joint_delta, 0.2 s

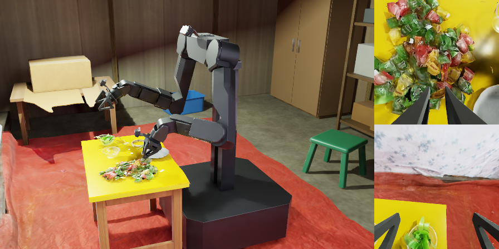R joints -11 10 0 -104 -3 2 57, 613 -260 222, 85 -6 -53, 1 -99 13, 99. L joints 15 -31 -59 108 39 51 -49, 468 128 70, 51 -16 -85, -14 -98 10, 21. Torso joints 164. Base. Camera 836 1691 807, -33 -88 -34, -94 35 0

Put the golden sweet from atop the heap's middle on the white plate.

L503544473508479560445495
